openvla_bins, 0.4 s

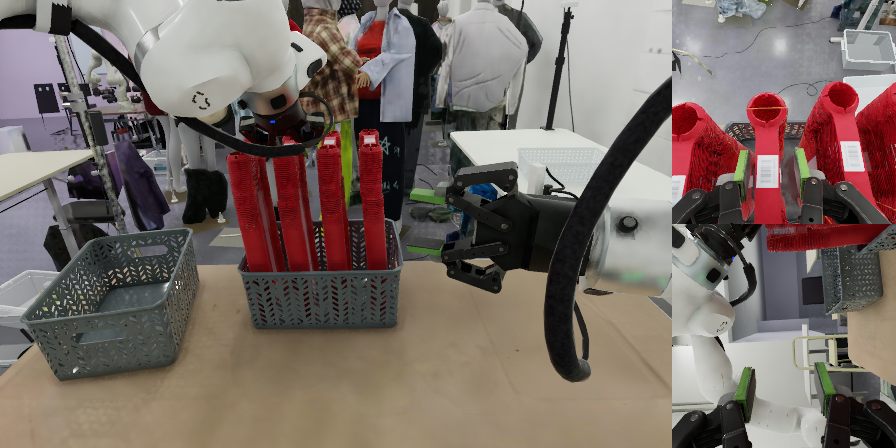R 90 -3 448, -92 -12 37, 5 90 42, 49. L -81 -133 726, 7 33 94, 100 -3 -6, 39. Camera 507, -5 -90 -42

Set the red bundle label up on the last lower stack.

128 128 128 128 128 128 156 124 115 73 128 128 127 155
